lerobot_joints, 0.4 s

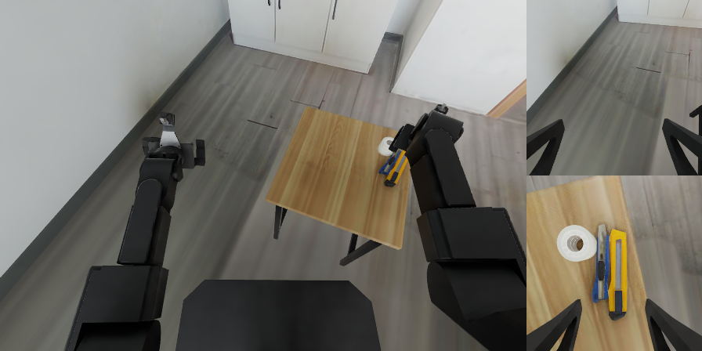R joints -21 14 3 -75 -10 -33 77, 588 -357 92, 27 -20 -94, -57 -82 1, 63. L joints 6 -8 0 86 1 0 -33, 612 265 121, 86 8 -51, 2 -99 -12, 99. Torso joints 160. Base. Camera 216 26 628, 50 2 -87, 1 -100 -2
{"right_j1.pos": -20.6, "right_j2.pos": 13.6, "right_j3.pos": 2.5, "right_j4.pos": -74.9, "right_j5.pos": -9.5, "right_j6.pos": -33.4, "right_j7.pos": 77.0, "right_grip.pos": 63, "left_j1.pos": 6.0, "left_j2.pos": -7.6, "left_j3.pos": 0.2, "left_j4.pos": 86.5, "left_j5.pos": 0.9, "left_j6.pos": 0.4, "left_j7.pos": -33.4, "left_grip.pos": 99, "t1.pos": 160.0, "forward.pos": 0.0, "left.pos": 0.0, "turn_left.pos": 0.0}

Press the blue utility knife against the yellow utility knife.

{"done": true}
